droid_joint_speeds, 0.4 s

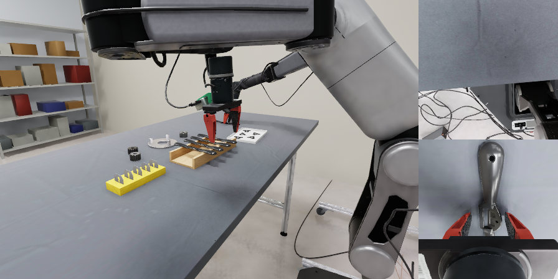R joints 22 133 -132 -1 -55 5, 549 -555 18, 27 0 -96, 6 100 1, 53. L joints -35 128 -18 5 88 -101, 179 223 184, -8 -5 -100, -16 -98 7, 98. Camera -85 760 353, 48 -82 -30, -86 -51 0

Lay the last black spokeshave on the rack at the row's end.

[-0.02, 0.07, -0.14, 0.05, 0.02, -0.08, 0.76, 0.00, 0.00, 0.00, 0.00, 0.00, 0.00, 0.00]
